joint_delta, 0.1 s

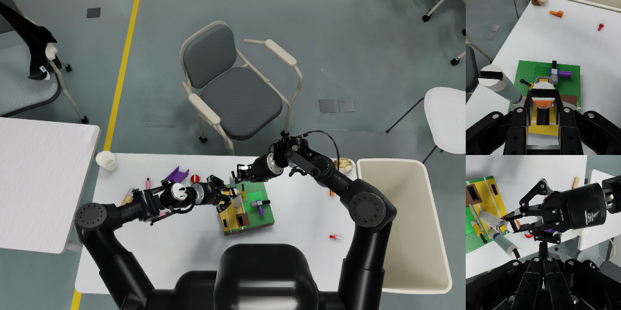R joints 110 -16 -25 64 18 46 -25, 386 34 370, -5 62 -78, -2 78 62, 0. L joints -77 38 1 -98 -75 25 10, 378 58 242, 27 -64 -72, -92 -38 -1, 28. Camera 28 29 1372, 41 3 -91, 6 -100 0

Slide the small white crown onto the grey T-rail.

L500500500500500500500472
